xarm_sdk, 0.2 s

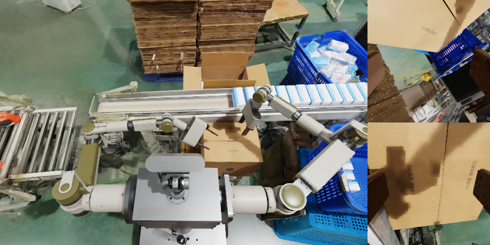R 455 -355 42, -13 17 -98, -99 -2 13, 83. L 362 -163 49, -15 -80 -59, 69 -51 52, 83. Camera -143 -34 1091, 52 2 -86, 1 -100 -2
right.set_servo_cartesian([454.6, -355.0, 41.5, 172.4, 10.0, -89.9])
right.set_gripper_position(842)
left.set_servo_cartesian([362.5, -163.0, 48.8, 138.7, 38.5, 24.9])
left.set_gripper_position(841)

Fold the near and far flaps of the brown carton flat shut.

finish()
